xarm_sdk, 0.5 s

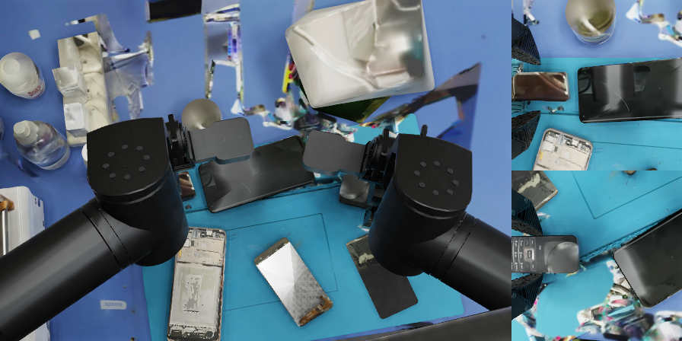R 283 -172 15, 0 1 -100, 91 -41 0, 46. L 347 132 43, 0 0 -100, -100 -4 0, 58. Camera 162 34 993, 19 -3 -98, -18 -98 0
right.set_servo_cartesian([282.8, -172.3, 15.0, 179.9, -0.4, 65.7])
right.set_gripper_position(417)
left.set_servo_cartesian([347.1, 132.3, 43.0, -179.9, 0.2, -87.7])
left.set_gripper_position(519)

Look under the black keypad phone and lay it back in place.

right.set_servo_cartesian([283.2, -171.9, 46.7, 179.8, -0.4, 65.7])
right.set_gripper_position(304)
left.set_servo_cartesian([347.2, 132.2, 43.1, -179.9, 0.2, -87.7])
left.set_gripper_position(531)
